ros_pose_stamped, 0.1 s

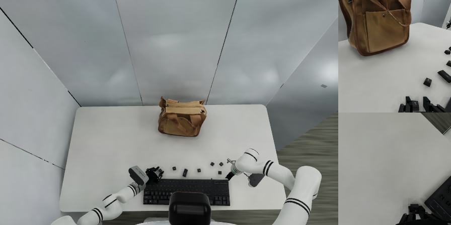R 294 -248 28, -1 0 -100, -74 67 1, 14. L 308 124 25, 57 -57 -60, -68 -73 5, 27. Camera 67 53 1246, 43 2 -90, 2 -100 -1
right_pose: {position: {x: 0.2940, y: -0.2484, z: 0.0281}, orientation: {x: 0.404, y: -0.915, z: -0.002, w: 0.003}}
right_gripper: {position: 0.0137}
left_pose: {position: {x: 0.3076, y: 0.1239, z: 0.0253}, orientation: {x: 0.837, y: -0.314, z: 0.408, w: 0.186}}
left_gripper: {position: 0.0273}

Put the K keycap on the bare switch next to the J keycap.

right_pose: {position: {x: 0.2808, y: -0.2069, z: 0.0531}, orientation: {x: 0.456, y: -0.890, z: -0.003, w: -0.001}}
right_gripper: {position: 0.0000}
left_pose: {position: {x: 0.3099, y: 0.1237, z: 0.0439}, orientation: {x: 0.908, y: -0.199, z: 0.311, w: 0.198}}
left_gripper: {position: 0.0284}
